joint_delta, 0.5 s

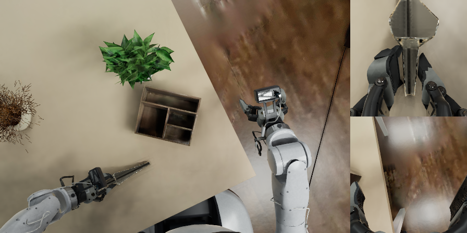R joints -89 -80 93 -125 -77 -2 64, 453 -248 194, 79 11 -61, 12 -99 -2, 121. L joints 34 -13 23 -97 55 -20 25, 217 264 31, 20 -74 -64, -93 -34 11, 20. Camera 335 26 1375, 7 -1 -100, -10 -100 0

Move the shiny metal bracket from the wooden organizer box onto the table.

L506500502501501501501480
